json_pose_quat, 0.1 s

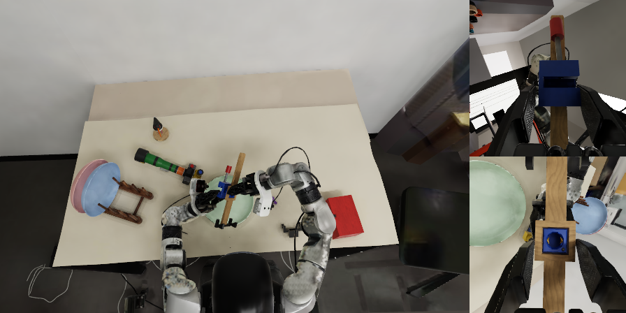R 292 4 229, -1 76 -66, -21 64 74, 42. L 301 45 194, 19 -73 65, -20 62 76, 41. Camera 29 24 1023, 43 -3 -90, -3 -100 1
{"right": {"position": [0.292, 0.004, 0.229], "rotation": [0.041, -0.098, 0.904, 0.413], "gripper": 0.042}, "left": {"position": [0.301, 0.045, 0.194], "rotation": [0.899, 0.415, 0.045, 0.129], "gripper": 0.041}}

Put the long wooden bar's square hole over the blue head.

{"right": {"position": [0.296, 0.008, 0.227], "rotation": [0.044, -0.096, 0.903, 0.416], "gripper": 0.000}, "left": {"position": [0.300, 0.044, 0.194], "rotation": [0.900, 0.415, 0.045, 0.127], "gripper": 0.000}}
